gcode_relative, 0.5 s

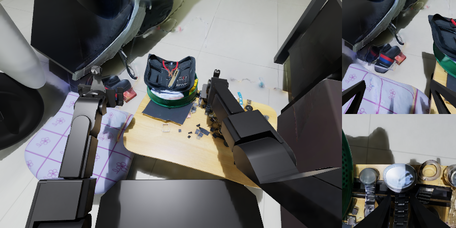R 667 -168 15, 34 -9 -94, -23 -97 1, 27. L 601 277 163, 84 10 -54, 1 -99 -16, 99. Base. Camera 218 27 626, 51 0 -86, -1 -100 0

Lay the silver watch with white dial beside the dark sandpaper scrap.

T1 G91 G1 X-0.8 Y-0.1 Z-3.0 A0.4 B0.2 C-0.2 S27.4
